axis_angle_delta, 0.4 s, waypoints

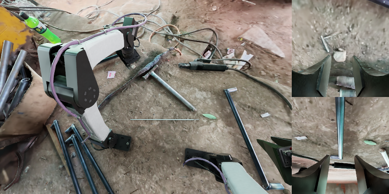R 117 -380 118, 19 8 -98, -34 94 1, 46. L 441 209 39, 31 29 -90, 73 -68 3, 39. Camera 94 6 551, 28 16 -95, 17 -98 -11

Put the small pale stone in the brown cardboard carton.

right position: 0.0 0.0 0.0; gripper: 4.6
left position: -0.2 0.0 -1.9; rotation: 0.95 -0.18 -0.25 0.7; gripper: 4.0
